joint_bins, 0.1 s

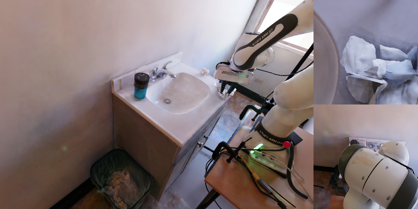R joints -28 -15 -3 -168 -4 153 75, 275 -164 36, -4 2 -100, -83 -56 2, 25. Camera 126 742 575, 42 -62 -66, -74 -65 14

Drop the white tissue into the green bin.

128 125 128 128 128 126 128 59
